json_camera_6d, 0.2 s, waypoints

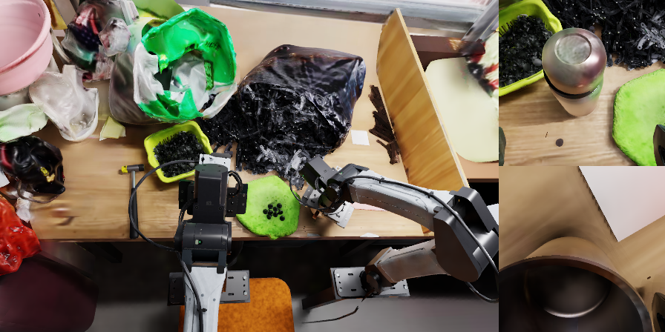R 218 131 903, 5 37 93, 85 48 -23, 91. L -80 48 707, -5 -29 95, 100 7 7, 97. Camera 854, 9 -48 -87
{"right": {"position": [0.218, 0.131, 0.903], "rotation": [0.528, -0.799, 0.287, 0.848, 0.477, -0.231], "gripper": 0.091}, "left": {"position": [-0.080, 0.048, 0.707], "rotation": [0.086, -0.954, -0.289, 0.995, 0.068, 0.072], "gripper": 0.097}}

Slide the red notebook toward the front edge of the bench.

{"right": {"position": [0.242, 0.077, 0.848], "rotation": [0.538, -0.797, 0.274, 0.843, 0.500, -0.200], "gripper": 0.098}, "left": {"position": [-0.080, 0.043, 0.698], "rotation": [0.077, -0.946, -0.315, 0.996, 0.055, 0.076], "gripper": 0.098}}
